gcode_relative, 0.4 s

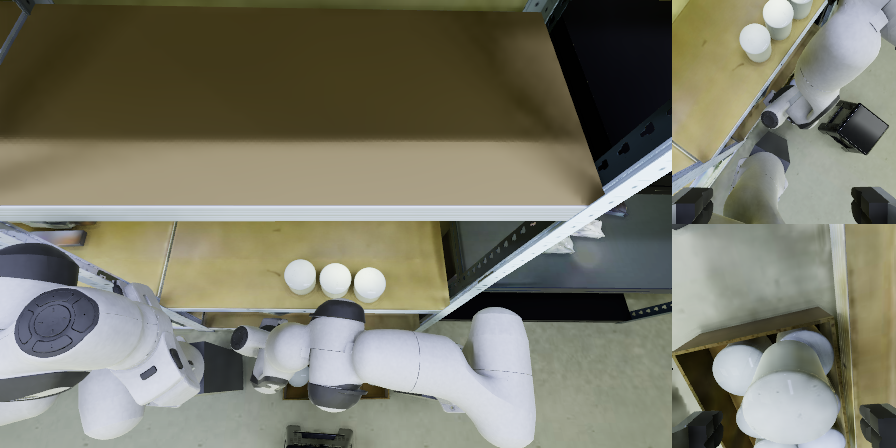R 80 127 -262, -4 -35 -94, 99 -15 1, 78. L 33 224 442, 2 -2 -100, -81 -59 0, 78. Camera -23 -48 1092, 41 0 -91, 2 -100 1

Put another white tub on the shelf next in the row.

T1 G91 G1 X1.1 Y0.0 Z-30.7 A-0.1 B-0.3 C0.0 S78.0
